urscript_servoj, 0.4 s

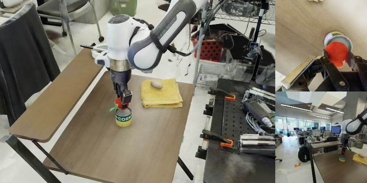R joints -3 49 9 -94 -14 142 -28, 677 62 90, 0 -2 -100, -67 74 -2, 40. Camera 326 907 812, 26 -76 -59, -95 -32 0
servoj([-0.0456, 0.8561, 0.1505, -1.6348, -0.2408, 2.4869, -0.4880])
rq_move(140)

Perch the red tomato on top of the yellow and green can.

servoj([-0.0622, 0.8513, 0.1669, -1.6532, -0.2234, 2.4899, -0.4986])
rq_move(255)
